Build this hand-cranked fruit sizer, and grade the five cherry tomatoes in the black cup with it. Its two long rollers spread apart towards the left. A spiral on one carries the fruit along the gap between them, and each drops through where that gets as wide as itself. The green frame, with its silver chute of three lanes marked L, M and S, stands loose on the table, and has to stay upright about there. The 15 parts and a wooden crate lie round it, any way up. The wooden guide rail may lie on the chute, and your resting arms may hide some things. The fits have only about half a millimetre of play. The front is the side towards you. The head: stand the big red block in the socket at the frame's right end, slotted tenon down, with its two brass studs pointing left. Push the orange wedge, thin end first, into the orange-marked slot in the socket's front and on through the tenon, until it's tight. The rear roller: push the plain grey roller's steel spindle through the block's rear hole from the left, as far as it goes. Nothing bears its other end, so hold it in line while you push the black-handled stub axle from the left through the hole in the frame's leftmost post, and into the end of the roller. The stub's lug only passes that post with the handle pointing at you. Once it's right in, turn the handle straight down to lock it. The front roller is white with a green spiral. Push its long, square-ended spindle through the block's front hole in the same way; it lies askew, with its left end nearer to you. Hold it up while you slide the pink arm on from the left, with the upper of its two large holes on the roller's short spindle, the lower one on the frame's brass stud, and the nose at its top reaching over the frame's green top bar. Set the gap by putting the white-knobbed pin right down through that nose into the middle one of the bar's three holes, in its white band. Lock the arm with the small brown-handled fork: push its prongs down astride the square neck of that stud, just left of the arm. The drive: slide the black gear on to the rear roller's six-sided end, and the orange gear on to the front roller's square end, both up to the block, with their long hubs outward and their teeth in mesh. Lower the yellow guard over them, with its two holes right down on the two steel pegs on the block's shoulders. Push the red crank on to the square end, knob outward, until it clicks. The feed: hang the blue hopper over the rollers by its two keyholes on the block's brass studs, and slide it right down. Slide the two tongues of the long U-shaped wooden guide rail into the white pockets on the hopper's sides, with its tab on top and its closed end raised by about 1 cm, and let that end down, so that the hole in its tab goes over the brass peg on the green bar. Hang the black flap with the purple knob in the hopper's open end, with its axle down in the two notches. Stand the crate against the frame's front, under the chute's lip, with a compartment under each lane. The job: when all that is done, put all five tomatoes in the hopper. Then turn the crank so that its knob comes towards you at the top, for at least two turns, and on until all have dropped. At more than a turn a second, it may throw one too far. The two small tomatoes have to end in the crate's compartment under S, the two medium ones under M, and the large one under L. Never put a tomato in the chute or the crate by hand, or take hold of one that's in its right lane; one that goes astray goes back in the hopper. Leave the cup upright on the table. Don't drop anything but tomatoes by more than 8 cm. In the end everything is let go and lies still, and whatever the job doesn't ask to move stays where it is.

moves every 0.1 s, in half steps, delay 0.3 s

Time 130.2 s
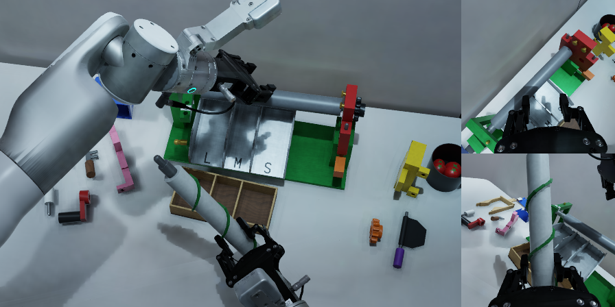C560 R497728345447512584574458553033e588720233 L509705396557571542560500420040e422661305

R511502561497490464490
R514494567499490464490
R514492569499488464490
R514492569499488464490
